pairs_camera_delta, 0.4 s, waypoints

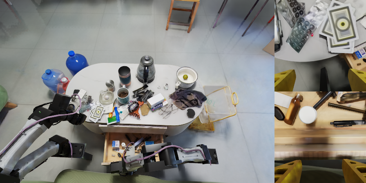R -39 464 943, 3 37 93, 100 -6 -1, 50. L -336 132 833, 20 13 97, 89 40 -23, 66. Camera 901, -1 -50 -87

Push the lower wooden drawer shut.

R: position x=+18 y=+34 z=-5 rotation rx=+1.8 ry=+0.3 rz=+1.9 grip=+1 | L: position x=+0 y=+1 z=+0 rotation rx=+0.3 ry=-0.3 rz=-0.1 grip=+1
